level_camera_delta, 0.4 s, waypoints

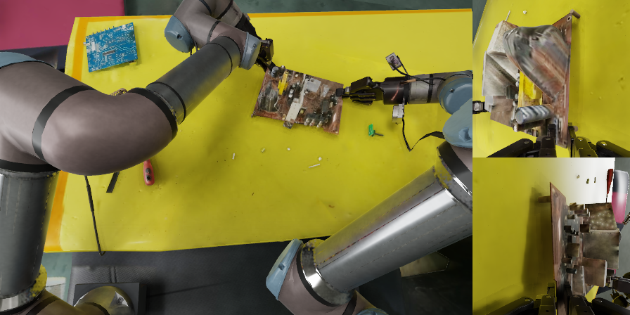R 328 707 401, -85 49 21, -50 -87 2, 13. L 113 703 487, 65 70 -28, -65 71 27, 16. Camera 748, 2 96 27, 100 -2 0

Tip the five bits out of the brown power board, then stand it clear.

R501499501500500500516 L502497499500500499519
